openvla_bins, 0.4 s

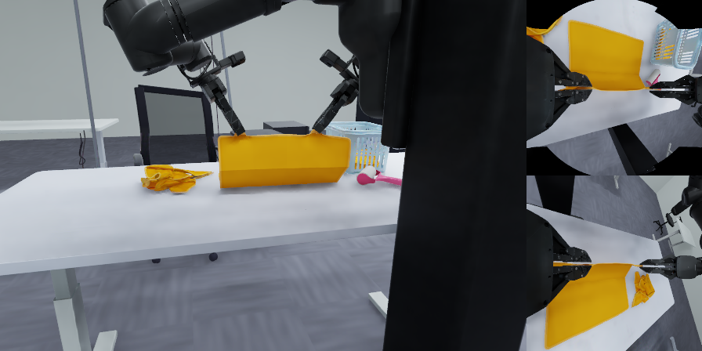R 163 -142 999, -61 79 -7, -17 -5 98, 9. L -69 -130 962, 53 84 12, 16 5 -99, 9. Camera 324, 0 -96 -27

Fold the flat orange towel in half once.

128 126 131 129 128 128 0 129 126 129 129 128 127 0
